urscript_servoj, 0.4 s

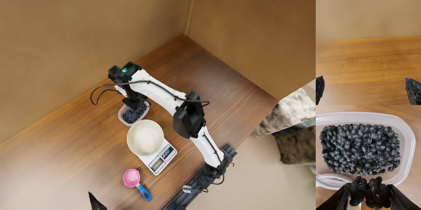R joints 13 134 129 -86 0 1, 439 -148 121, -1 0 -100, 20 -98 0, 40. L joints 2 2 0 -6 6 3, 244 240 167, 99 -7 -11, -8 -100 -5, 96. Camera 144 -32 766, 33 -28 -90, -64 -77 0
servoj([0.2266, 2.3355, 2.2582, -1.5035, 0.0066, 0.0189]) # right
rq_move(148) # right
servoj([0.0344, 0.0284, -0.0003, -0.0963, 0.1063, 0.0579]) # left
rq_move(0) # left

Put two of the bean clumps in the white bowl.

servoj([0.3048, 2.1414, 2.1244, -1.5033, 0.0018, -0.0022]) # right
rq_move(151) # right
